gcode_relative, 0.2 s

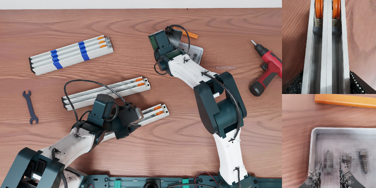R 524 -82 41, 65 -20 -73, -29 -96 1, 21. L 229 65 41, 26 -66 -70, -93 -37 0, 42. Camera 21 10 900, 34 4 -94, 1 -100 -4

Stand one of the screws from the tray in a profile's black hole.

T1 G91 G1 X-0.1 Y2.8 Z-5.3 A0.0 B0.0 C1.3 S19.9
T2 G91 G1 X0.0 Y0.0 Z0.0 A0.0 B0.0 C0.0 S0.0
